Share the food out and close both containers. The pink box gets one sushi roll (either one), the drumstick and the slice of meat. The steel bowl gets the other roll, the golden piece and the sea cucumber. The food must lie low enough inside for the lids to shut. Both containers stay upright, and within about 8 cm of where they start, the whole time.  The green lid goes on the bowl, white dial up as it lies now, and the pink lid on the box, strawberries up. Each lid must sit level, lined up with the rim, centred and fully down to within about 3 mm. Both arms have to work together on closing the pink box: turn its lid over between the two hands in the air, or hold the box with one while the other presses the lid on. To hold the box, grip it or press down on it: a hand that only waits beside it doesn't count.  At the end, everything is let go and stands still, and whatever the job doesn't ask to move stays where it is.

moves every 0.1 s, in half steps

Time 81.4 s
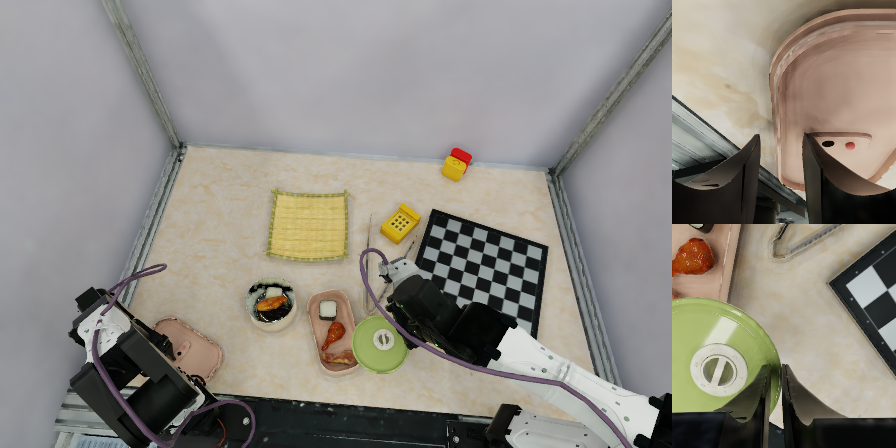C558 R541702313472583548587501549007 L414735298503600500550498587031

R380488566513472485495 L506506496
R375492573519466487495 L506504494
R365488580523462488495 L506504496
R359482584526458492495 L506504496
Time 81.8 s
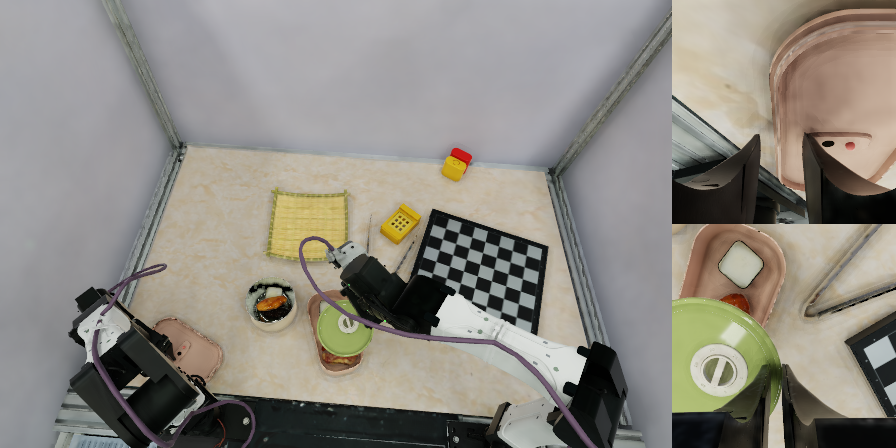C558 R525701322471584547580495559007 L414735298503600500550498587031

R357480584528458492495 L506504496
R357480584527456490495 L506504496
R357482580527456490495 L506504496
R361484576527456488495 L506504496
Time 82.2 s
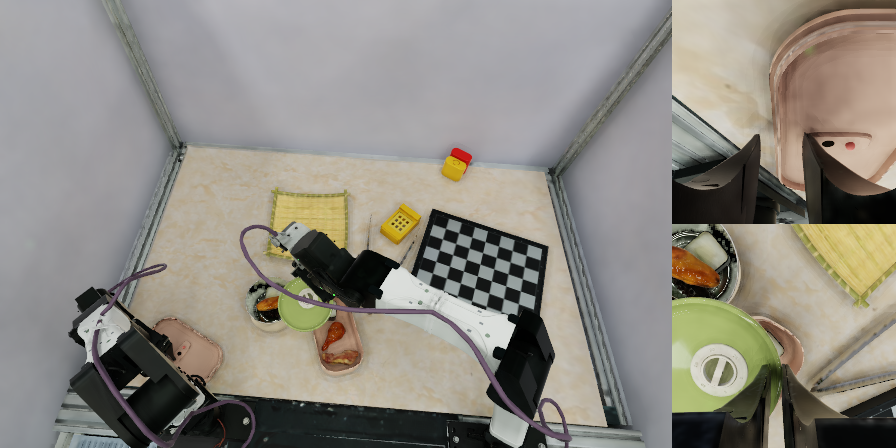C558 R498698337463578550566485573007 L414735298503600500550498587031

R369488571525456486495 L506504496
R390504558521460483495 L506504494
R405520547517464481495 L506504496
R447550522507472479494 L506506496
